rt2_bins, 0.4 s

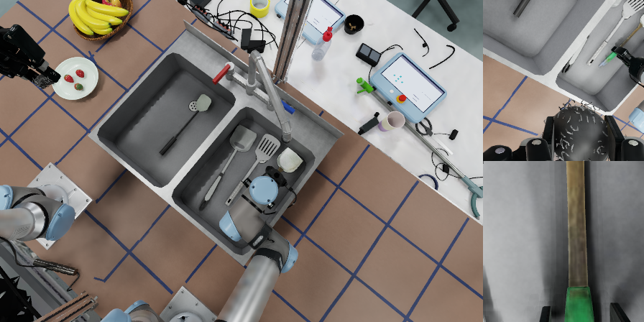R 558 -251 27, 1 0 -100, -9 -100 0, 46. L 431 245 525, 3 -52 -85, 63 -65 42, 40. Camera 492 -229 976, 13 12 -98, 64 -77 -1

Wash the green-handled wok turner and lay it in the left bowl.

0 128 128 127 128 128 128 123 128 128 128 128 128 128 255
